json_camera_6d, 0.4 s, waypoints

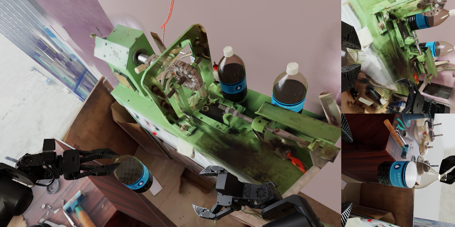R 72 247 753, -70 13 70, 27 -86 44, 94. L -178 157 770, 95 -3 31, 22 78 -59, 25. Camera 961, -30 -52 -80
{"right": {"position": [0.072, 0.247, 0.753], "rotation": [-0.656, -0.498, -0.566, 0.274, -0.857, 0.436], "gripper": 0.094}, "left": {"position": [-0.178, 0.157, 0.770], "rotation": [0.222, -0.624, -0.749, 0.216, 0.781, -0.586], "gripper": 0.025}}

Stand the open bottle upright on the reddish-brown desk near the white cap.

{"right": {"position": [0.082, 0.252, 0.760], "rotation": [-0.663, -0.515, -0.544, 0.294, -0.847, 0.443], "gripper": 0.095}, "left": {"position": [-0.290, 0.151, 0.810], "rotation": [0.171, -0.711, -0.682, 0.422, 0.679, -0.601], "gripper": 0.000}}
